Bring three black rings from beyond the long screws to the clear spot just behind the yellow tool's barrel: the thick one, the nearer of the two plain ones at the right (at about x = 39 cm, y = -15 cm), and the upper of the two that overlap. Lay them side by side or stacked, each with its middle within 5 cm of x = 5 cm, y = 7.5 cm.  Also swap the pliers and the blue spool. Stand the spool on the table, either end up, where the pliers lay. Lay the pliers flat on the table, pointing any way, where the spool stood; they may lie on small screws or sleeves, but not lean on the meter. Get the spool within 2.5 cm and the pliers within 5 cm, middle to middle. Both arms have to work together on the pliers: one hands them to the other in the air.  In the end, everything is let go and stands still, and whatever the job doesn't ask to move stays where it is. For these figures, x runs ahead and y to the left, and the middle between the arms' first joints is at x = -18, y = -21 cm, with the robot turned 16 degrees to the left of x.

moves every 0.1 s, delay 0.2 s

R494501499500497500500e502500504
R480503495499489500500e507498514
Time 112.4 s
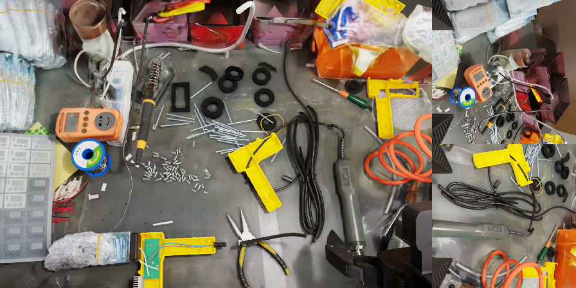C569 R563663273491584554599501514108e614631182 L399631285539557572588499453108e402636176

R466506488498478498500e513495527
R460511479496471497500e518491536
R464515469494468495500e519486538
R477518463493469493500e518482537
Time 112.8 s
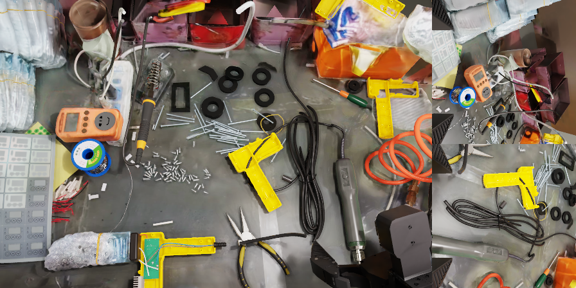C569 R552665269481585549594501535108e618630189 L399631285539557572588499453108e402636176

R489519462493473492500e516480531
R500517469494479492500e512482524
R503511480495487495500e507488515
R504504493498495498500e503495506
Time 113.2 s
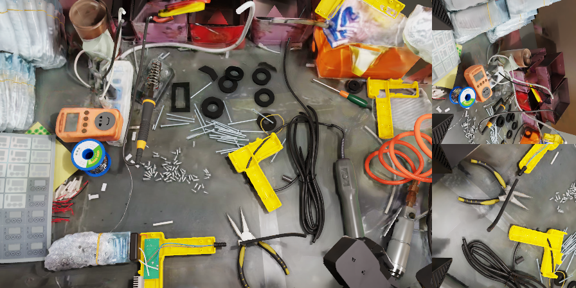C569 R543672256472591531574500567108e625624202 L399631285539557572588499453108e402636176

R502501499
hold
hold
hold
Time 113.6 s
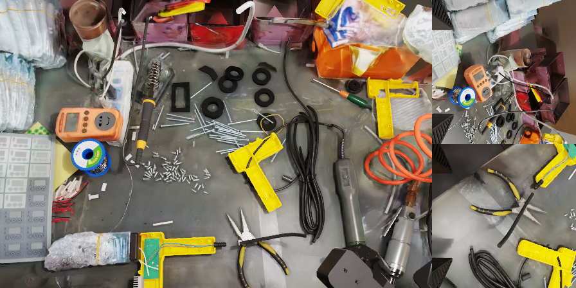C569 R544674251472593524566500575108e627621205 L399631285539557572588499453108e402636176

L501500502e498499501
L503499507500502500500e493496503
L506499513499504500500e485492507
L509499520499505500500e479487510
L514500525498505500500e474483513
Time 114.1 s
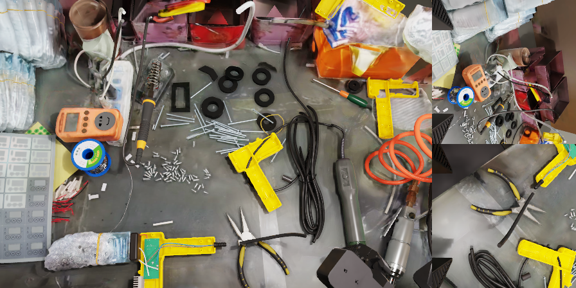C569 R544675251472593524566500575108e627621205 L400630287541556572587499451108e400634177

L518502528497506500500e470478517
L522505529495507499500e467474522
L525509529493507500500e466470527
L528514528491507501500e467466532
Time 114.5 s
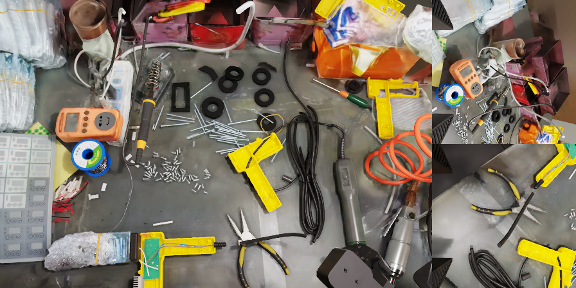C569 R544675251472593524566500575108e627621205 L406629296545558568584498446108e391628182

L531519526489507501500e469463536
L531525522487505502500e473460540
L530530516485504504500e478458543
L528534510484504507500e483457547
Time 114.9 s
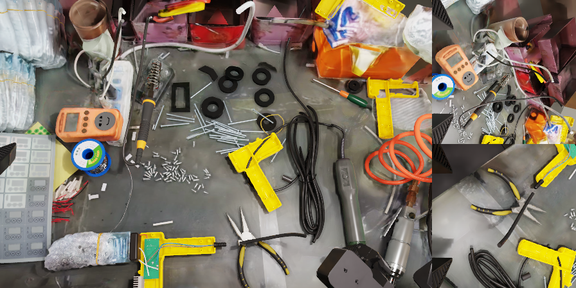C569 R544675251472593524566500575108e627621205 L420635309551566554578491438108e376612198

L525536506483503509500e489458549
L520538500483501510500e495459550
L514537496484500512500e501461548
L509536492484500513500e506464548
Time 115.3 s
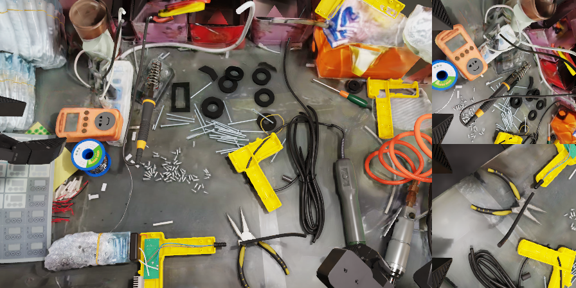C569 R544675251472593524566500575108e627621205 L433648313545582536576485437108e371595218

L505533490485500514500e511467546
L498529490487499515500e514469542
L494523491489500515500e516474538
L493519491491500514500e517479533
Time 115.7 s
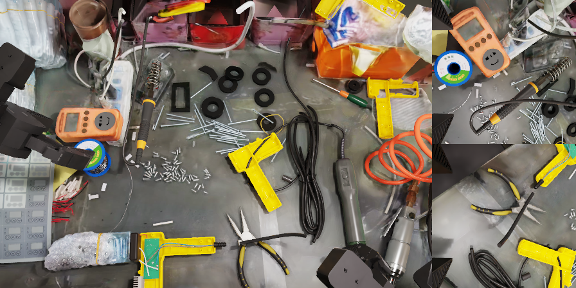C569 R544675251472593524566500575108e627621205 L436662309527595517579488440108e374580237

L493516490492500513500e516483528
L493512492493500511500e514487523
L494508495495500508500e511491516
L495505497498499505500e506495508
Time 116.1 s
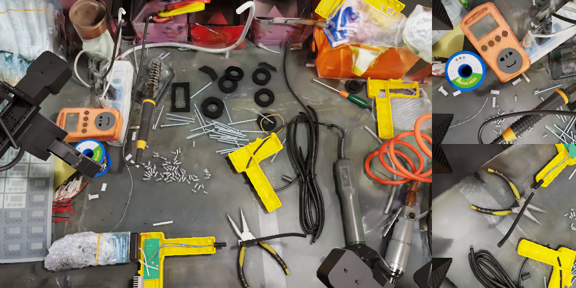C569 R544675251472593524566500575108e627621205 L434669306508600506581497442108e381572249

L497503498e502498502
hold
hold
hold
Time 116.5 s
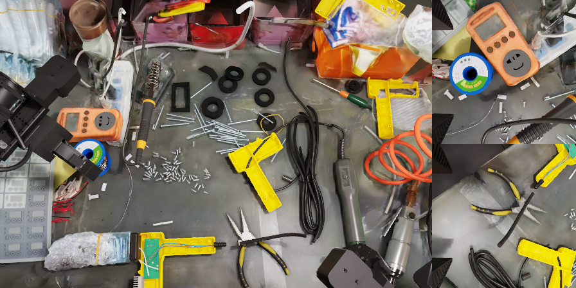C569 R544675251472593524566500575108e627621206 L432671305502600503582500442108e384569253

hold
R495503502500502499460 L502502501500497500470
R491506504500504499460 L503504502499493500470
R488507503499504500460 L502505503499491500474
R487507504499505500460 L501506503500491500487
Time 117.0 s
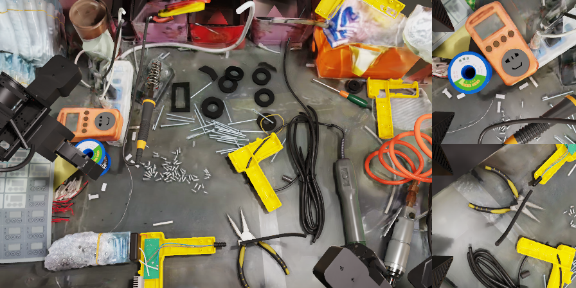C569 R543675252474593525568499574097e626621208 L434671305502600503583500445098e384569253

R487507504498505500473e494507515 L501507502500492500500
R487507503498504500483e494506515 L501507502499492500500
R489507505499504500492 L501506502499492500500
R487507504499504500500 L501506503500492500500
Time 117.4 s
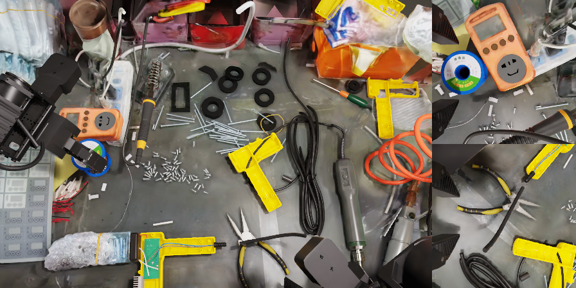C569 R539678255476594526573499569050e624625213 L435673306502600503590500456078e384570254

R488507505499505500500 L501507502500492500500
R487507503498504501500e493505512 L501506501500494500500
R488508503499504500500e495502514 L501505500499497500500
R493507503500503499500 L501504500499498500500
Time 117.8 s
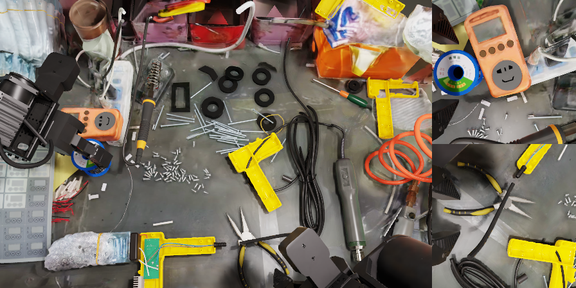C569 R535681257478594527577500564046e620630217 L435675308501600503594500465078e385570255

R494506501 L500504501500498501500
R497506501 L500504501
R499506501499501500500e503495506 L501504499
R499506499e505492506 L500504500
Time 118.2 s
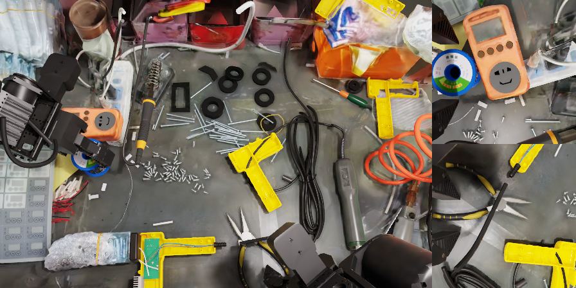C569 R531684259479594527579500561046e618631220 L436676308500600503595500469078e385570256

R501506500 L500504500
R501504499 L500503501
R501502498 L500503501
R500501499500501500460 L500502501500499500460
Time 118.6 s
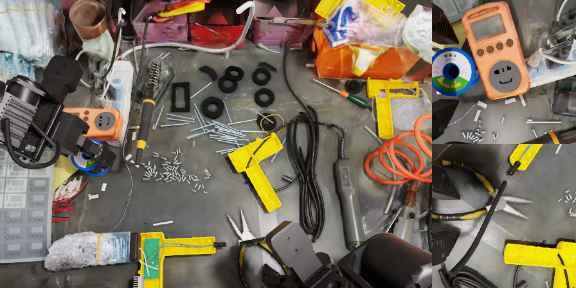C569 R531686259479594527580500561046e619630222 L436677308500600503595500469078e385571256

R500501499500501500460e502496503 L500501501500499500460
R500500499500500500465e502496503 L499500500500500500460
R500500498500499500484 L500500500500500499460
R500500498500500500484 L500500500500500499460
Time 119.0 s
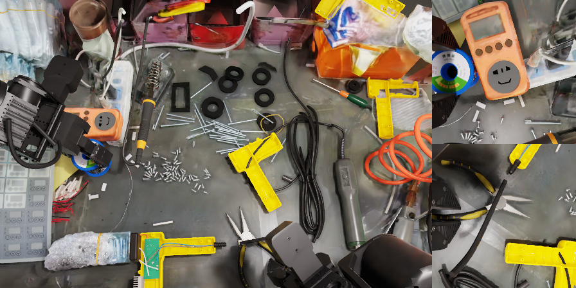C569 R531686259479594527580500560017e619629222 L436678308500600503595501470057e386571257

R500500498499500500484 L500500500500500500460
R506498499 L500495498
R511495500 L501490496
R514495500501495499490 L504490493
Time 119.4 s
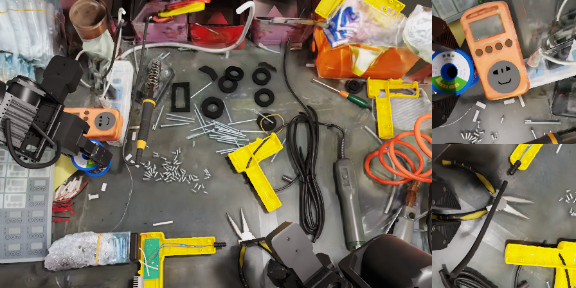C569 R531686259479594526580501560017e620628222 L436678308500600503595500470057e385571256

R513496499500491500490 L505493490
R515496502501491500490 L506494488
R516496504502490499490 L506493489500497499490
R516498502501487499490 L506493489500495499490
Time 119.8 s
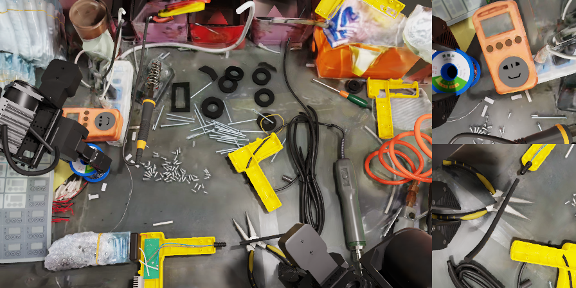C569 R536685258477594524574501567016e625621221 L437675304500600502595501470057e384571253

R515498503501486500490 L505493489501493499490
R516497504501487499490 L506492490501491499490
R516498501501487499490 L506491490500489499490
R515498502501487500490 L506490490500488500490
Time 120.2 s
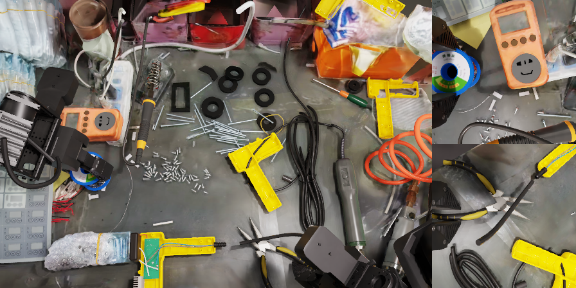C569 R541685258473594520562501579016e630613220 L438673300500600502597500476057e381572250

R516497499500488499490 L505490490501488500490
R514495499501488499490 L506490490501489499490
R513495499501489500490 L506491490501488499490
R513494498500491500490 L506492492501490499490
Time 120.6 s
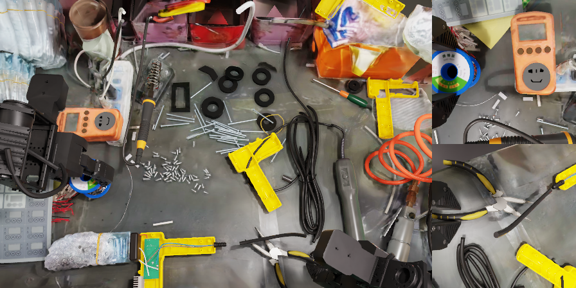C569 R548684259470594514543500590016e635599217 L440669294499600502600501496057e377575243

R513493496500492499490 L506493492500492499490
R512492496500492500490 L504493494500492499490
R512493496500493500490 L504493494501492499490
R514494496500494499490 L503496497501496500490
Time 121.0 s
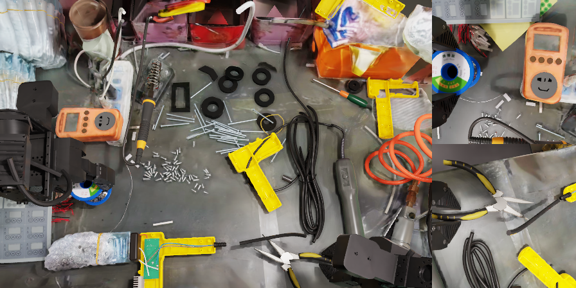C569 R553681259468594511531499595016e637582215 L441667291499600502599501510057e374579238

R512493496499493499490 L503498499
R512493497500493499490 L501499501
R511493499501494500490 L501499501
R511494498500495500490
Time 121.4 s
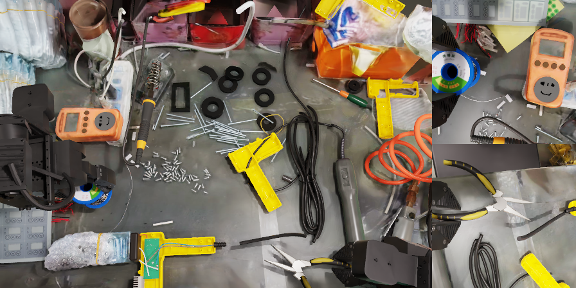C569 R558678257468594508520499598016e636567213 L442665289499600502599501516057e374581236

R509495499500496500490
R507495499500496500490
R507496499500496500490
R506496499500497500490
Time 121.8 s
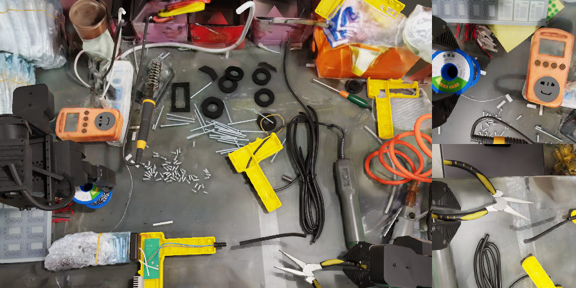C569 R562675257467594506513498599016e633557210 L442665289499600502599500515057e374580236

R506496499500497500490
R504496499
R504497499500498500490 Le501494500
R503497499500497500490e495489502 Le501494500
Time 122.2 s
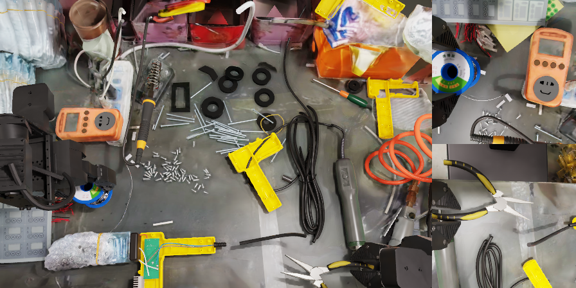C569 R564674256467594504508498600016e632553209 L442665289499600503599500515057e374580236

R504497500e494489503
R503498499500498500490
R502498499
R502498498499498500490
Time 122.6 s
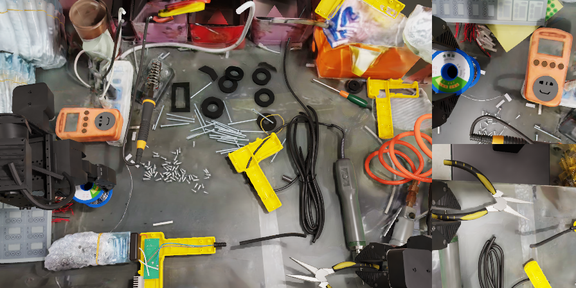C569 R566672256467594503505498600016e630548209 L442665290499600503599500515057e374579236

R502498499
R501498501
R501498500500499501490
R501498500500498501490
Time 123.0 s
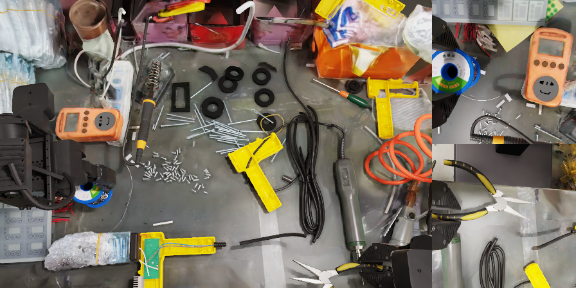C569 R567672256468595502503499600016e629547209 L442665289499600503599500515057e374579236

R501498500e496492503
R500499499e496493504
R501499499500499500490
R501498499 Le501494500
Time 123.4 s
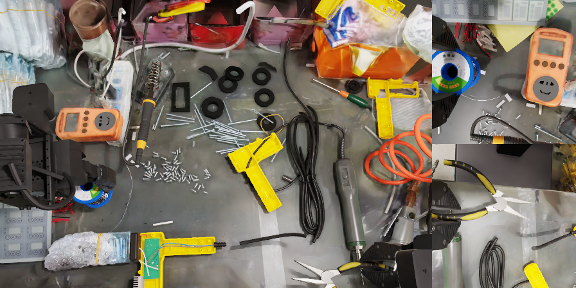C569 R568671256467594502501498600016e628545209 L442665289499600503599500515057e374579236

R501498499 Le501493500
R501499499500499500490
R501499499
R501499499500499501490
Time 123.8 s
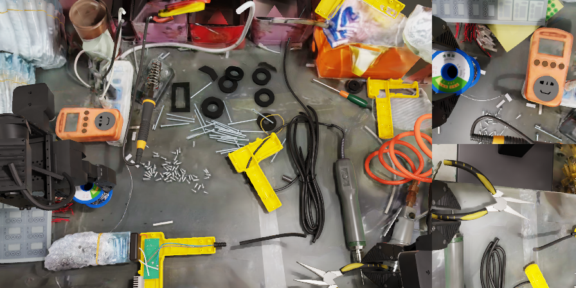C569 R569671256467595502500498600016e627544209 L442665289499600503599500515057e374577237

R500499500
hold
hold
R498499499
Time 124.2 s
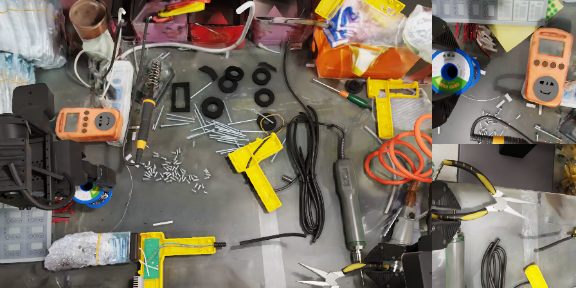C569 R569671256467594501498498600016e626542209 L442665289499600503599500515057e374577237

R498499499
hold
R498499499
R498499499
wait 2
R509488512503497496490e492488497
R528463533508493488490e476466488
R532456539510492486490e471461485
R518474524507496492490e483479491
R504493506
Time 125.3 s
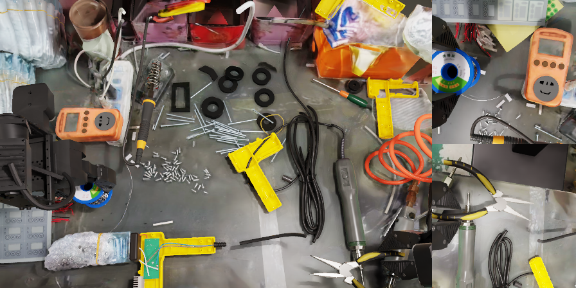C569 R574664260474596503493495600016e623537207 L442665289499600503599500515057e374577237

hold
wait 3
L501499500500501501490e501498502
L506497499501505503490e505491511
L515494498501511506490e511482524
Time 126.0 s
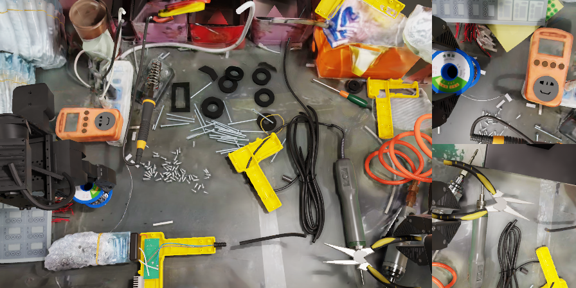C569 R579658266480598508489490599016e618531205 L442665289499600503599500515057e375576238

L529494494501517508490e520477538
L544497487501522507490e528479548
L559500475500527505490e537486554
L571503464498530501490e544496557
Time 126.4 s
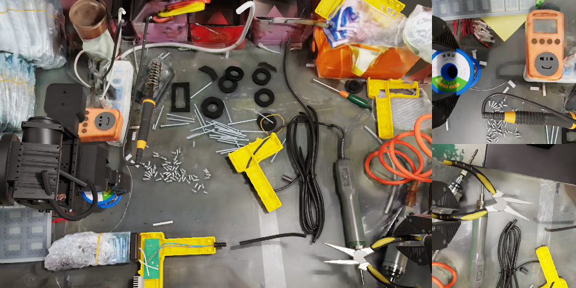C569 R579658266480598508489490599016e618531205 L448663289492600505600508502057e379571246

L576503451496530498490e548506555
L573502443496528495490e549514548
L564499442495525493490e544518538
L549497450495519493490e535518527
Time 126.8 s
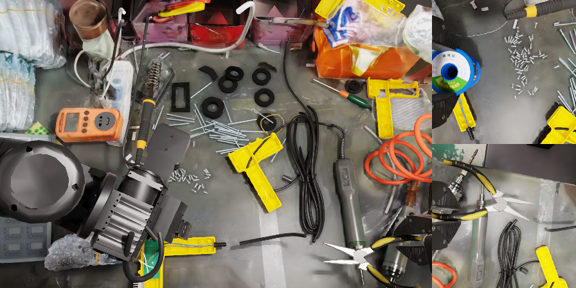C569 R579658266480598508489490599016e618531205 L479664271493599507590510457057e399568270

L530496468497511495490e521513515
L512498487499505497490e507506505
L502499498
hold
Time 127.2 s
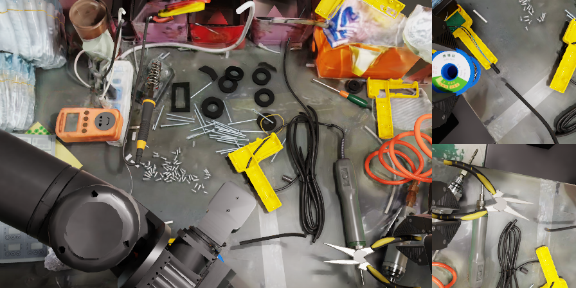C569 R579658266480598508489490599016e618531205 L495663253501600502578500438057e413573280

hold
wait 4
L506504500500495500490
L511507501500491500490
L512508498499491501490
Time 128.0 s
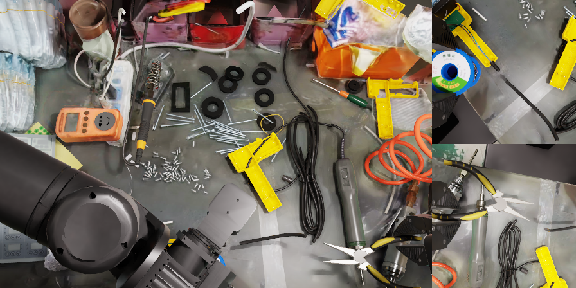C569 R579658266480598508489490599016e618531205 L496663253502600502579500438057e413574280

L511508498499491501490
L512508499500490500490
L512508500500490500490
L512509498499491500490
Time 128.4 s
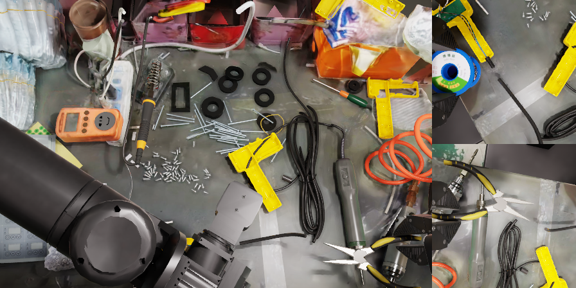C569 R579658266480598508489490599016e618531205 L500665253501600502585500448057e418577282

L512509498499490500490
L512508499500490500490
L512508499500490500490
L512509499500490500490
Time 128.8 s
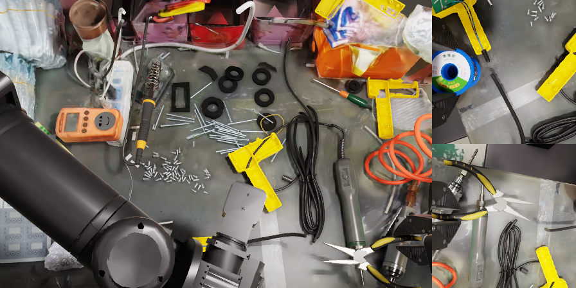C569 R579658266480598508489490599016e618531205 L506669253501600503593500463057e426582285

L512509499500490500490
L511508499499491501490
L510507500499492501490
L511506501500493500490
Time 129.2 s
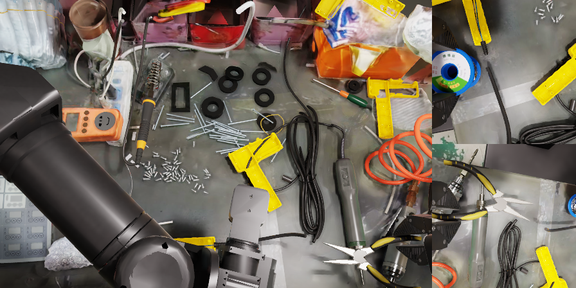C569 R579658266480598508489490599016e618531205 L510672253501600503597500478057e434586287

L509506500500494499490
L508505501500495500490e508513500
L507505502500496500490e507512500
L508504502500497499490
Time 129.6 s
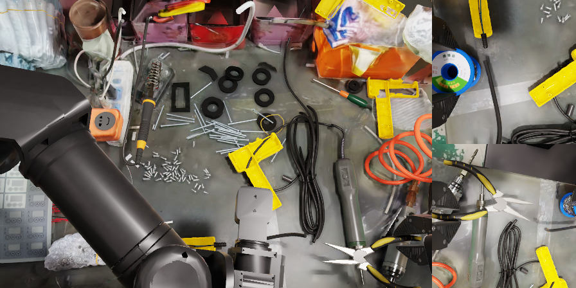C569 R579658266480598508489490599016e618531205 L514674253500600503599500487057e439590288

L505502502
L504502503
L504502504
L504502504500499500490
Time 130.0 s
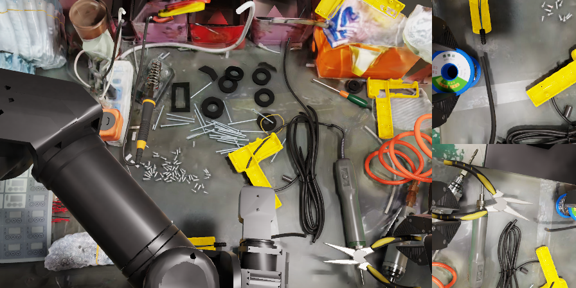C569 R579658266480598508489490599016e618531205 L516676254500600503600500490057e441593287

L504502503
L504502503
L503501503
L503501502
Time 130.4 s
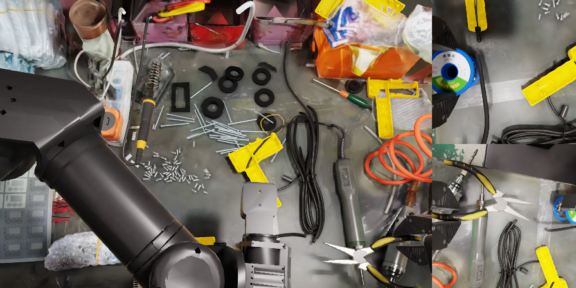C569 R579658266480598508489490599016e618531205 L517676256500600503600500491057e441593287

L503501502
L503501502
L503501502
L503501502
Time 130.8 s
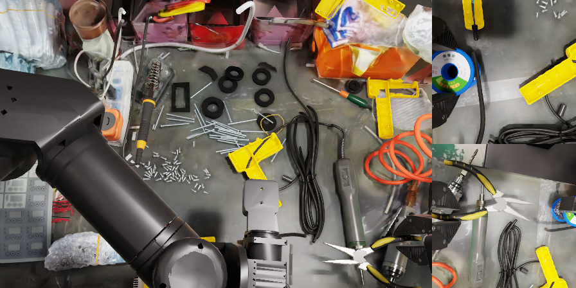C569 R579658266480598508489490599016e618531205 L517677257500600503600500491057e441593287

L502501502e499506499
L502501502e498506499
L501501502
L501500503
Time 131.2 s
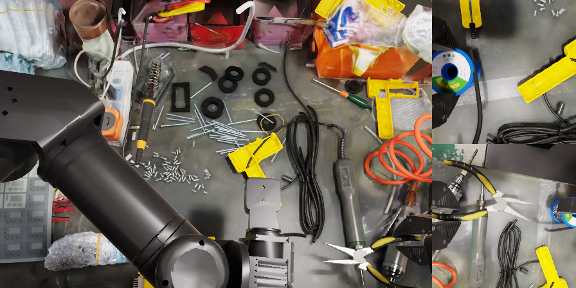C569 R579658266480598508489490599016e618531205 L518677258500600503600500491057e441594287

L501500503
L501500503
L501500503
L501500503
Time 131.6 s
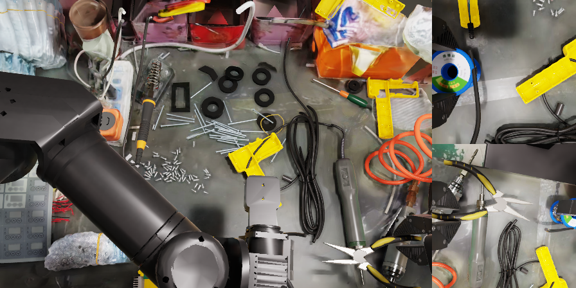C569 R579658266480598508489490599016e618531205 L518678258500600503600500491057e440595287

L501500503
L501500503
L501500502
L501500502
